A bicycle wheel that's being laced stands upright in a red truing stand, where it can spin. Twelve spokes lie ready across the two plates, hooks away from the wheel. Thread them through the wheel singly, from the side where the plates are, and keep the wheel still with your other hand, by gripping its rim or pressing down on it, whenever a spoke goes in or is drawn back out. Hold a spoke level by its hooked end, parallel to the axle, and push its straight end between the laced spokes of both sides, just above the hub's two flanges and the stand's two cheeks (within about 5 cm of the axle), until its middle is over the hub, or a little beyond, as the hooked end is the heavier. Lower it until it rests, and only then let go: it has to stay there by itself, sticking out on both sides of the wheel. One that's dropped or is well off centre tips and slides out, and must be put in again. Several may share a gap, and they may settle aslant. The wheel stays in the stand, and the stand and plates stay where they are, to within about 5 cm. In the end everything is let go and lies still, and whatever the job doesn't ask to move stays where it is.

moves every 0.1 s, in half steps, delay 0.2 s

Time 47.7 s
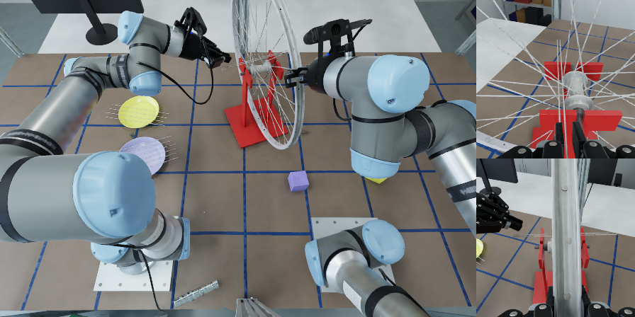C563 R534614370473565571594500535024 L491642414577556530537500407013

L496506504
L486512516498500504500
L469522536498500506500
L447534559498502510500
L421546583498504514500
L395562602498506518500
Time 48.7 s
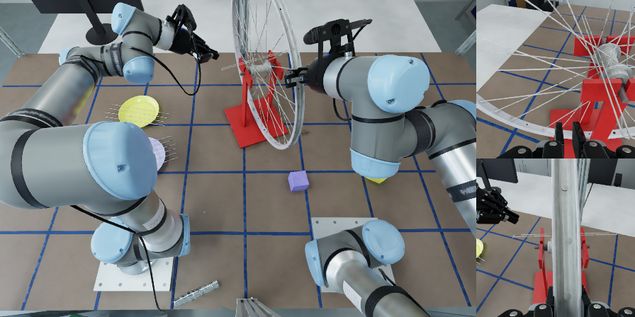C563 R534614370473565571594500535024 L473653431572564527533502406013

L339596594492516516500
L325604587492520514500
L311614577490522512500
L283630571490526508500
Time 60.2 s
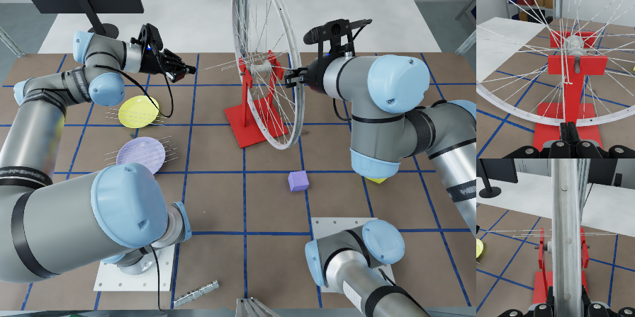C563 R534614370473565571594500535024 L464646405578554531537500407004

L546502517
L548502519
L548500519
L548500519
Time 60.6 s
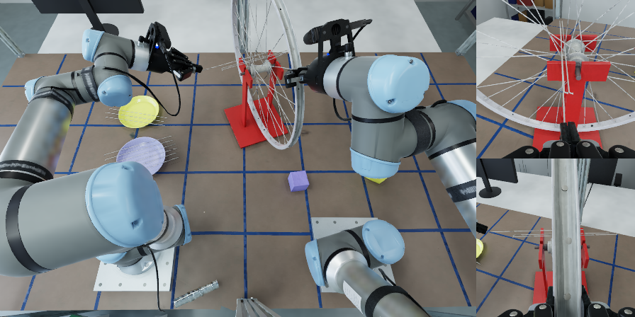C563 R534614370473565571594500535024 L470646407578554531537500407004

L542500517
L542500517
L542500517
L542500517
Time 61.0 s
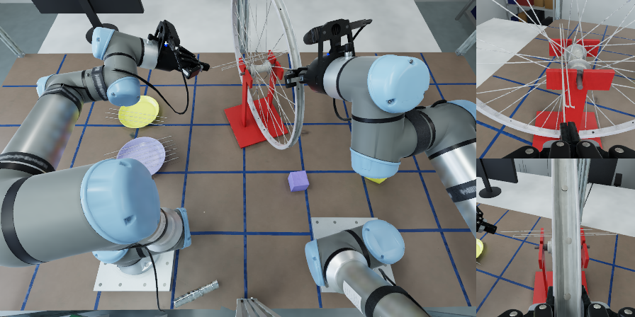C563 R534614370473565571594500535024 L475646409578554531537500407004

L542500515
L540500515
L536500513
L534500513
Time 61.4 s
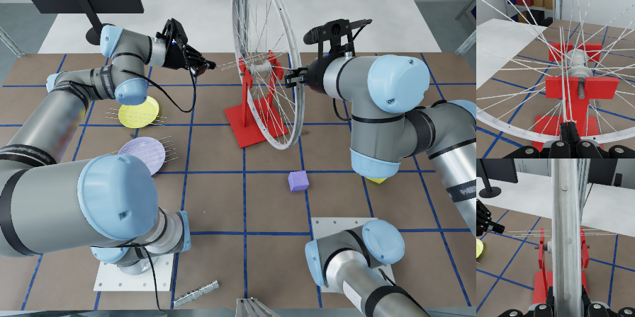C563 R534614370473565571594500535024 L480646411578554531537500407004

L530500512
L528500512
L524500510
L522500510
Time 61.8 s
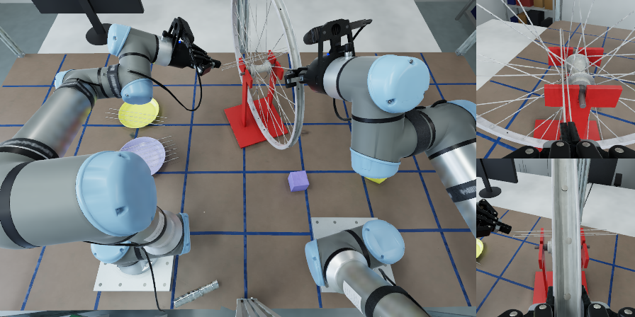C563 R534614370473565571594500535024 L484646412578554531537500407004

L520500510
L516500508
L514500508
L514502506
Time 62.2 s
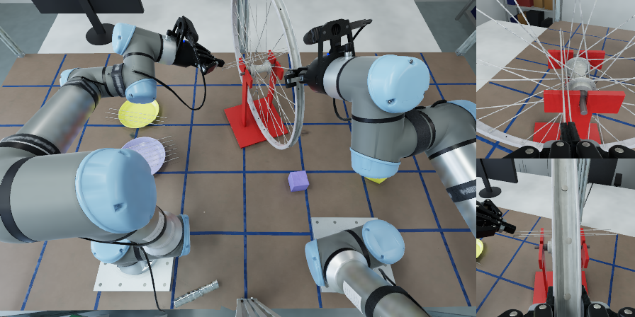C563 R534614370473565571594500535024 L486646413578554531537500407004

L512504506
L512504504
L512504504
L510504504
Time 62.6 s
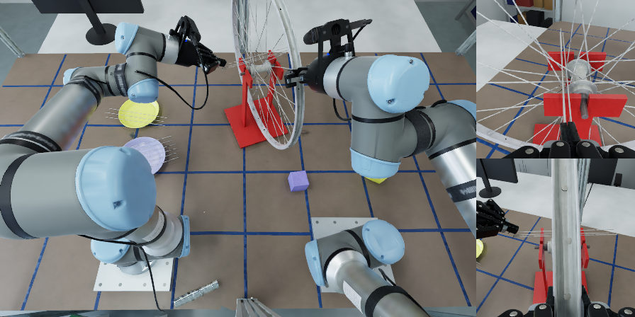C563 R534614370473565571594500535024 L488647414578554531537500407004

L510504504
L510504504
L510504504
L508504504
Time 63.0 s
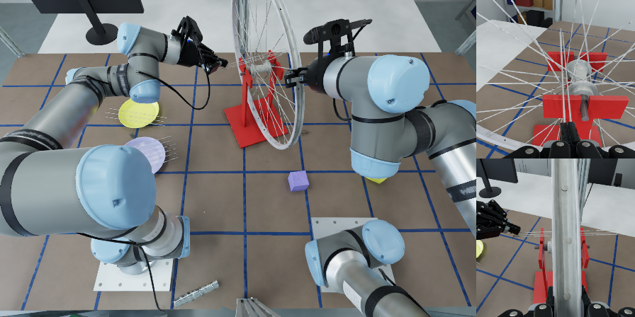C563 R534614370473565571594500535024 L489647414578554531537500407004

L508504504
L508502504
L506504504
L506504504498500502496
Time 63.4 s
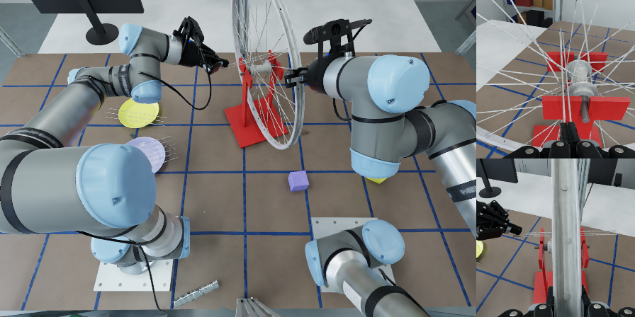C563 R534614370473565571594500535024 L489648414578554531537500407004

L504506504
L504506502498500504496
L504506502
L504504502
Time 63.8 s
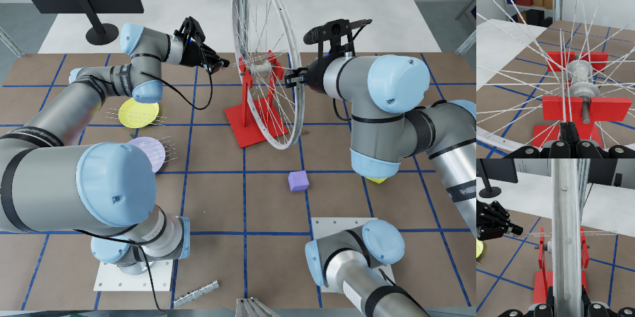C563 R534614370473565571594500535024 L490648415578555531537500407004

L502504502
L502502500
hold
hold
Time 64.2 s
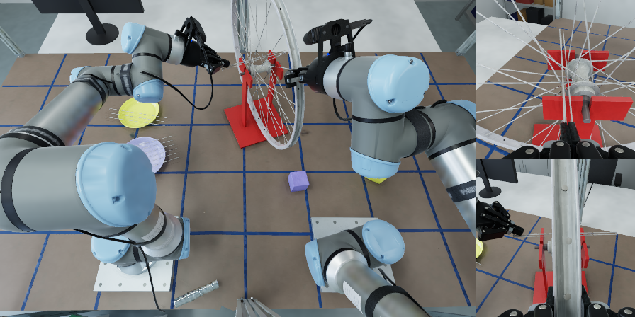C563 R534614370473565571594500535024 L490648415577556531537500407004

L502502500500500500514
L500502500500500500509
L500488500500500500509
L500476500500500500509
L500464500
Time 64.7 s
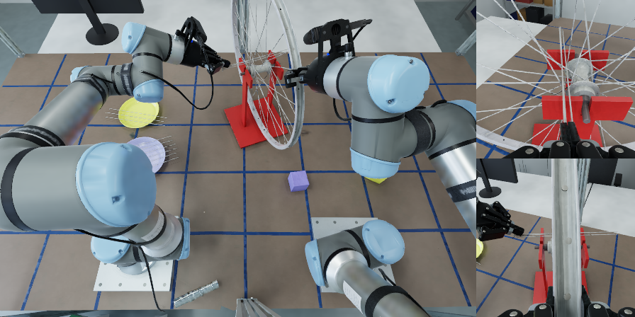C563 R534614370473565571594500535024 L490649415577556531537500407009

L500452500
L500452500
L500462500
L500472500
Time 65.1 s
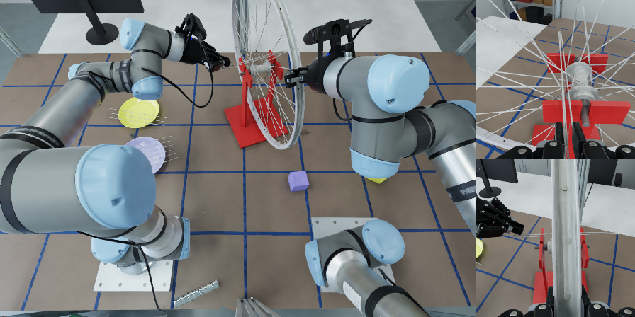C563 R534614370473565571594500535024 L490644415577556530537499407012

L500482500
L500488500
L500492500
L500492498
